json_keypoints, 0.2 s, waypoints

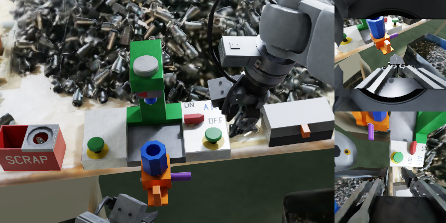R 631 -128 102, 16 25 -95, 99 0 17, 37. L 475 39 55, 70 -47 -54, -56 -83 0, 0. Camera -4 -1 850, 68 0 -73, -8 -99 -7
{"right": {"points": [611.6, -158.1, 216.6, 603.1, -127.5, 97.5, 659.3, -127.6, 107.1]}, "left": {"points": [390.9, 95.4, 120.8, 469.0, 31.1, 55.5, 480.1, 47.7, 55.4]}}

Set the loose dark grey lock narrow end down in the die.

{"right": {"points": [636.1, -160.2, 202.6, 632.9, -146.4, 79.9, 689.7, -145.6, 92.3]}, "left": {"points": [390.6, 95.3, 120.6, 468.9, 31.0, 55.4, 480.0, 47.6, 55.4]}}
